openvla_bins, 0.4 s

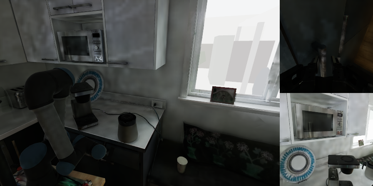R -280 438 1020, -18 38 91, -28 87 -41, 26. Camera 868, -1 -94 -35

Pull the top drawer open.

113 140 88 118 128 132 77
